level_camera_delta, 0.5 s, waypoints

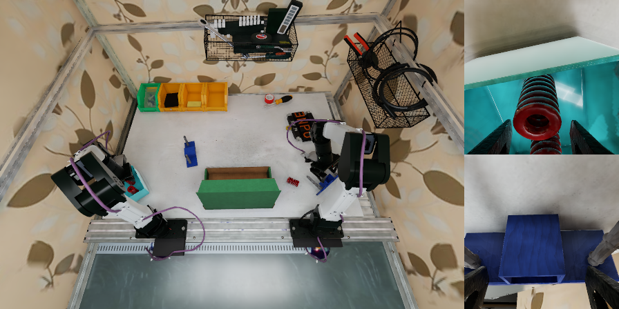R 381 781 323, 34 85 -40, 79 -3 62, 70. L -486 785 310, 0 100 -1, 92 1 39, 44. Camera 840, -3 87 49, 100 4 0

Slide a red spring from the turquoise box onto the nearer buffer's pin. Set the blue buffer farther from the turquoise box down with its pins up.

R501512494496500501499 L499501501501500501499
